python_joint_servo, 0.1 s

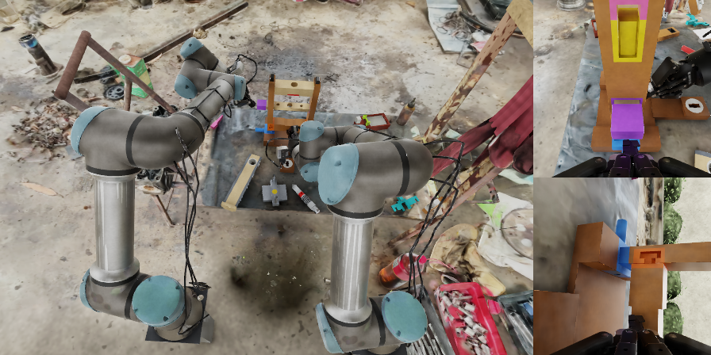R joints 100 -56 96 -18 86 -90, 706 -23 66, 90 23 -38, 37 7 93, 0. L joints 80 -52 72 -120 -129 257, 745 136 175, 1 -64 -77, -100 0 -2, 2. Camera -135 47 1015, 54 1 -84, 6 -100 2
right.servo_j([1.748, -0.973, 1.680, -0.319, 1.506, -1.569])
right.gripper.move(0.000)
left.servo_j([1.389, -0.904, 1.261, -2.092, -2.253, 4.484])
left.gripper.move(0.002)

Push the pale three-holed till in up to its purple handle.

left.servo_j([1.385, -0.903, 1.261, -2.097, -2.252, 4.478])
